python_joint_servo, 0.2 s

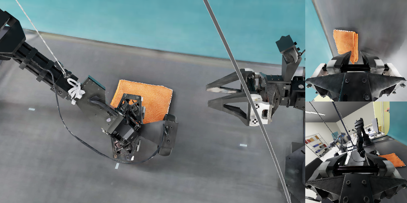R joints 8 -55 70 -3 -13 24, -42 -190 287, -14 99 -2, 92 13 -36, 66. L joints -9 33 1 43 56 -29, 55 3 31, 63 -1 -77, -77 0 -63, 35. Camera -748 -206 1027, 66 13 -74, 20 -98 0
right.servo_j([0.133, -0.967, 1.216, -0.048, -0.229, 0.419])
right.gripper.move(0.066)
left.servo_j([-0.160, 0.574, 0.021, 0.752, 0.969, -0.512])
left.gripper.move(0.035)

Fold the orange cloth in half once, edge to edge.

left.servo_j([-0.154, 0.610, 0.023, 0.758, 0.957, -0.528])
left.gripper.move(0.034)
